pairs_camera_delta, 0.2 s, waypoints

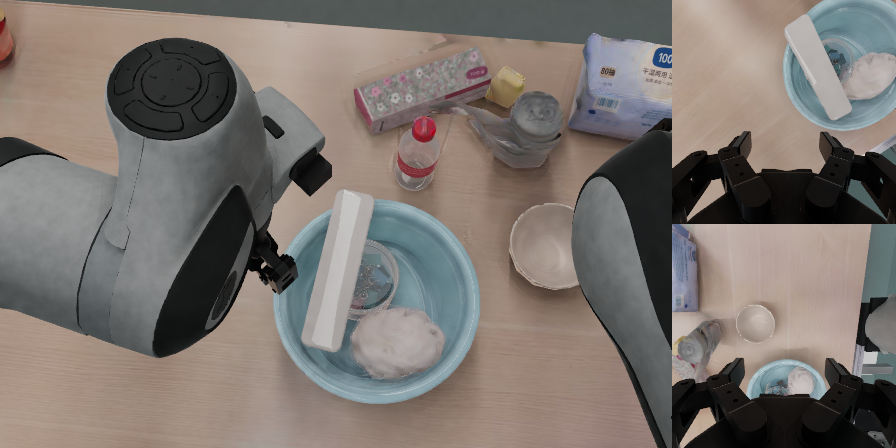R 253 17 604, 1 33 94, -8 94 -33, 85. L -91 21 701, -1 29 96, 70 68 -20, 72. Camera 883, 0 -31 -95

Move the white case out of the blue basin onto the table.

L: position x=+44 y=+3 z=+29 rotation rx=-0.9 ry=-3.8 rz=-13.3 grip=+1
